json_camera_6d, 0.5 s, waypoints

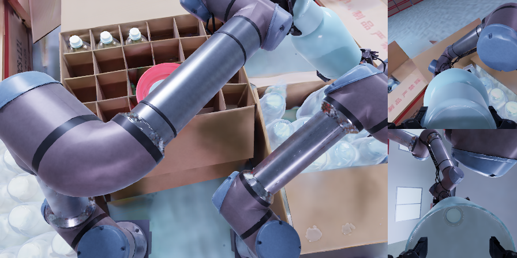R 418 -217 784, -72 -33 -62, 69 -20 -70, 85. L 276 -277 665, 73 31 61, -38 92 -2, 82. Camera 1291, 1 -36 -93
{"right": {"position": [0.418, -0.217, 0.784], "rotation": [-0.106, 0.924, -0.368, 0.689, -0.199, -0.697], "gripper": 0.085}, "left": {"position": [0.276, -0.277, 0.665], "rotation": [0.567, 0.221, -0.794, -0.384, 0.923, -0.018], "gripper": 0.082}}

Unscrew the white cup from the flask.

{"right": {"position": [0.418, -0.216, 0.784], "rotation": [-0.106, 0.924, -0.368, 0.689, -0.199, -0.697], "gripper": 0.088}, "left": {"position": [0.275, -0.278, 0.666], "rotation": [0.610, -0.705, -0.362, 0.314, 0.635, -0.706], "gripper": 0.070}}
